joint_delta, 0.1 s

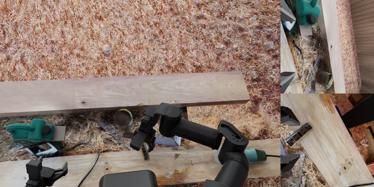R joints -54 -38 76 -106 7 5 86, 301 -49 102, -37 18 -91, 52 85 -4, 68. L joints 53 7 43 -159 21 48 -33, 256 330 198, 79 -22 -57, -26 -97 1, 107. Camera 46 -43 1264, 42 -1 -91, -7 -100 -2

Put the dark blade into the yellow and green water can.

R475539513588484374534472
